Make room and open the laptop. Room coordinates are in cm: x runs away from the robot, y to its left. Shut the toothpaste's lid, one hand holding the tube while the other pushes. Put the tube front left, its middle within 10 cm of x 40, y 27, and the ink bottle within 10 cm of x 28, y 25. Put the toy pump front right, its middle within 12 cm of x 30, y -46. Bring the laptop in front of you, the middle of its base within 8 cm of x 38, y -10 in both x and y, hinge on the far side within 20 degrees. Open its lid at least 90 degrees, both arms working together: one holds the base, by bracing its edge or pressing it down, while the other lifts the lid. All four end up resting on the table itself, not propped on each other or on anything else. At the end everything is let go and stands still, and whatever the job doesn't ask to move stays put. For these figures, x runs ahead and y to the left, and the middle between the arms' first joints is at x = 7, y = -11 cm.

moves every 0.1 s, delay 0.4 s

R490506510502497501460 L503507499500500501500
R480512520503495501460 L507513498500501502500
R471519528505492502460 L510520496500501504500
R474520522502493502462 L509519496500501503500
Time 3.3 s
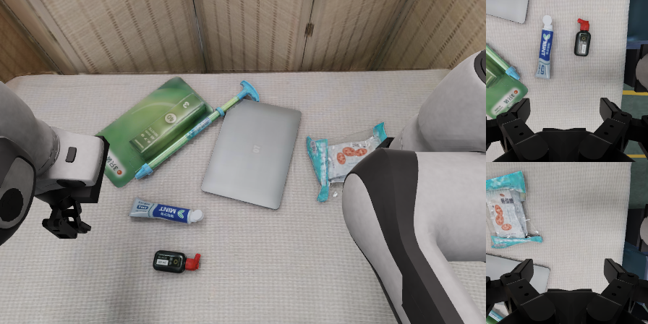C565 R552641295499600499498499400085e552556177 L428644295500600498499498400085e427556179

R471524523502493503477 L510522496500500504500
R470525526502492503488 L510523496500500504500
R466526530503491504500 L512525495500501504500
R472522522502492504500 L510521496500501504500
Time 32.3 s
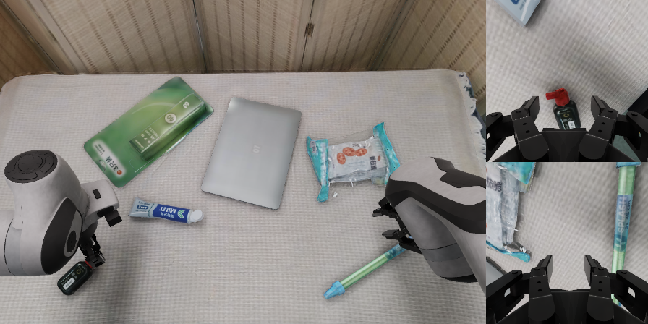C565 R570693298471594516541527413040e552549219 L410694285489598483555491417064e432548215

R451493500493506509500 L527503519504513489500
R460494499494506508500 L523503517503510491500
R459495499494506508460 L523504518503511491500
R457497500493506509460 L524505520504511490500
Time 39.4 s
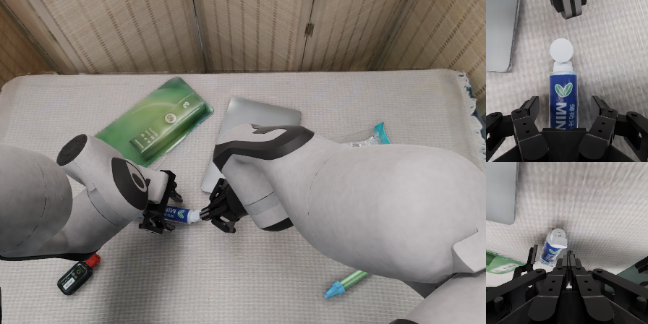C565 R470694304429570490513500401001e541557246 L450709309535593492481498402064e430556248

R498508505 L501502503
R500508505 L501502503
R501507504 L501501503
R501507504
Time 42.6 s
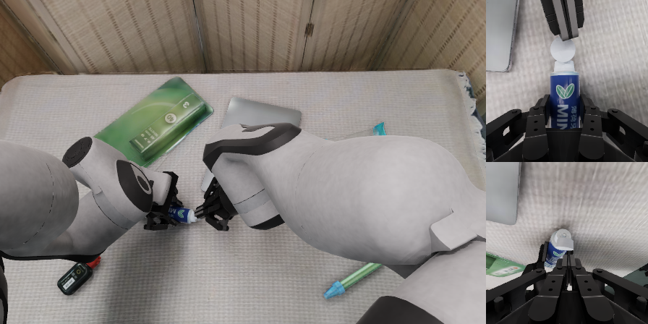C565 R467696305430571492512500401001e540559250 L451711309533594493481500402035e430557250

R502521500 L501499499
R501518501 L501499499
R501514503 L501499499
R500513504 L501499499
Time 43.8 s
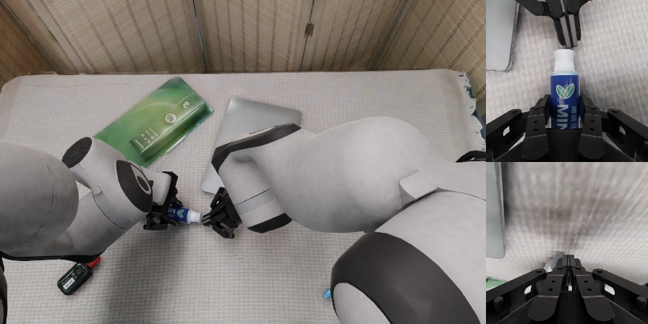C565 R470709304431572492512500401001e540565260 L451711309533594493482500402035e430557250

R492503505 L502499499
R492503505 L502499499
R492503505 L502499499
R492503505 L502499499
R492503505 L502499499
R492503505 L502499499
R492503505 L502499499
R492503505 L502499499
R492503505 L502499499
R492503505 L502499499
R506499503499501500540 L502485499
R521496502499502498540 L502471499
R521495501499502498540 L501470499
R526489501500503495539 L492461498
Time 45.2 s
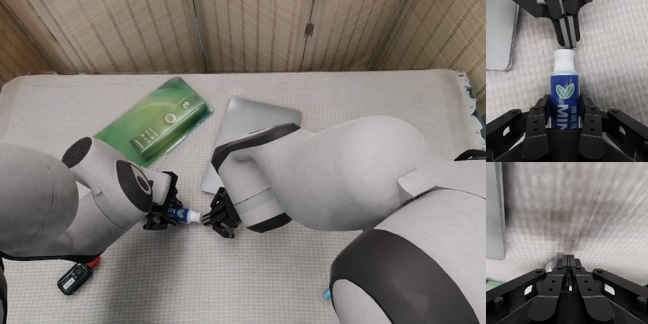C565 R470710304431572492512500401001e540565260 L451711309533594493482500402035e430557250

R529483499500503492528 L479457497502499501490
R527481497499503492516 L473463498502498502490
R525478495498503490500 L459472497502497502490
R523477495498504489500 L448482496502496502490
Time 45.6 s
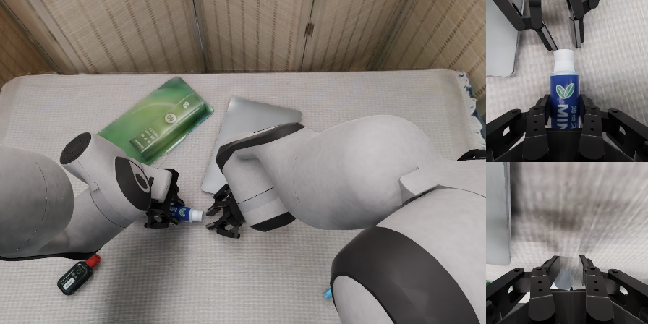C565 R472710305431572493511500401026e540566260 L452708309534594492481499402035e430556247

R522478495498504487500 L440489494501495502490
R517482493498503489500 L450493496501496502490
R516483493498503489500 L450495496501497501490
R517484494499503489500 L449495496
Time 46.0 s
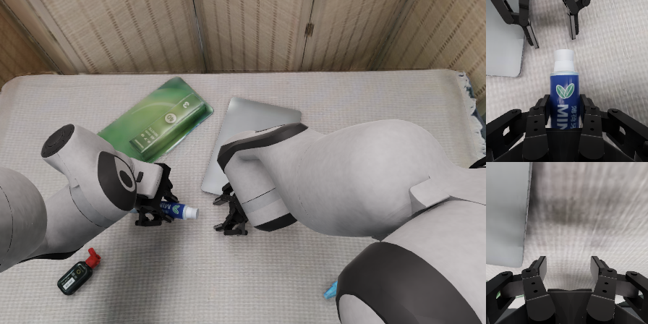C565 R477708308436576496506500400054e540563257 L449698308535593493482499402035e429552236

R520484496499504487500 L443495496502498502490
R518485495499503489500 L451494497502498502490
R518485495498504489500 L449494496502498501490
R519486495498505489500 L448493495502498501490
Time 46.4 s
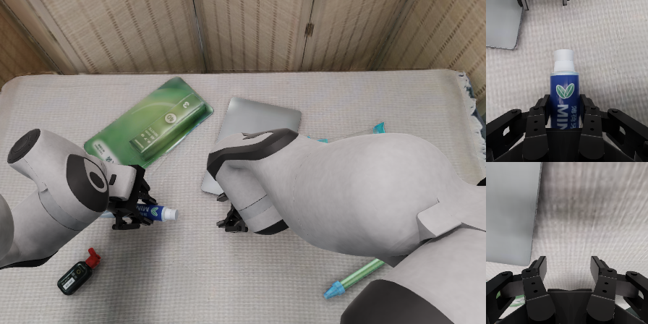C565 R479705309443582498502500400054e539560252 L437697306535593494487498401035e426551233

R520487496499505487500 L443493494502498501490
R518488495499504489500 L451493496502499501490
R518489495499504489500 L450493497502498501490
R519489495499505489500 L448493498502498502490
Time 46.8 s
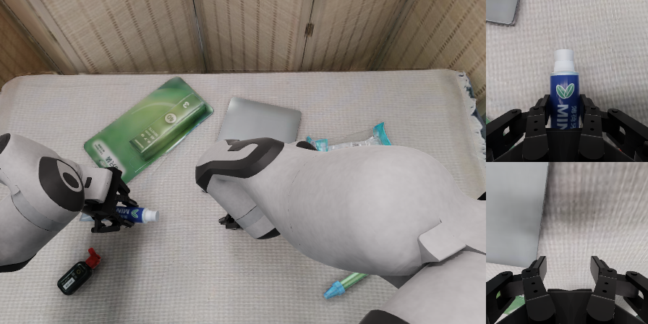C565 R481702310450587500499499400054e538558248 L425697305535593495490498400035e424551233

R521489497499506487500 L442493498502498502490
R519490495499505489500 L450494498
R518491495500505489500 L448497498502498501490
R519491495500505488500 L446501497
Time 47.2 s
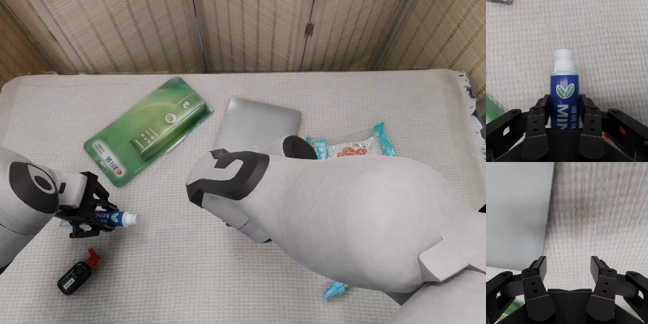C565 R483701311459591501495499400054e538557246 L414697302535593496494498400035e421551232

R521492496500506487500 L441505496501498501490
R521492496500507487500 L447517497
R520493496500507487500 L457528498
R520493495500506488500 L468534500
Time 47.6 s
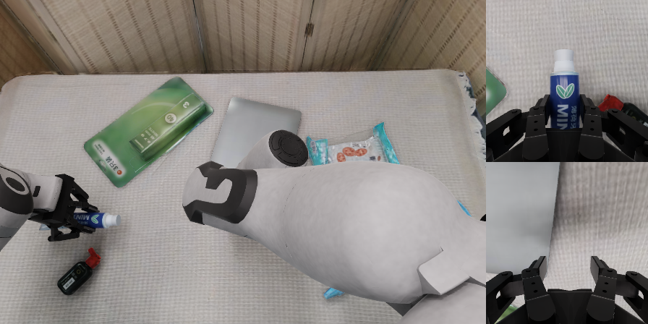C565 R485700313467594503491500400054e537556244 L403696301535594499497500400035e419551232

R518493494500505490500 L474535503
R517493493499504492500 L476529506
R518493494499505491500 L478525507
R519494495499506489500 L479521507
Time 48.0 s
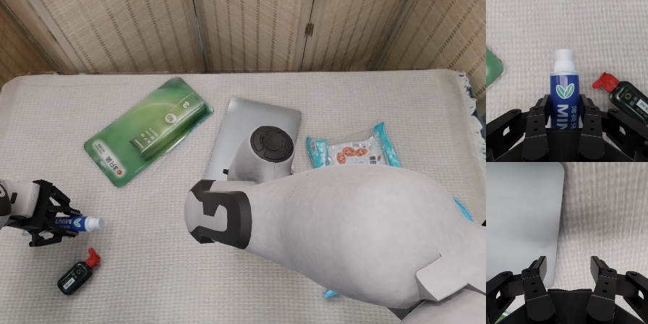C565 R488700315478598504486501401054e536556243 L394698299536593500499500400035e416552234

R519494495498507488500 L481518507502499502490
R517493495498506490500 L481516507502499503490
R517493497498506489500 L481514506502499503490
R519494499499506488500 L481512506502499502490
